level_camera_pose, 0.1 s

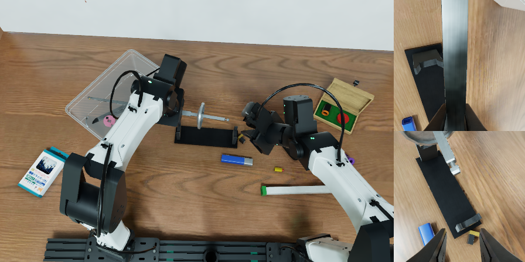R 156 769 347, -57 69 44, 54 -9 84, 27. L -53 769 404, 11 94 32, 17 -34 93, 14. Camera 933, 1 91 41, 100 -2 0
R539692337443569544554491584027 L487692351511594532517466593014

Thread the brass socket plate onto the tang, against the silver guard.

R545701335449572547565497576027 L487692351511594532517466593000
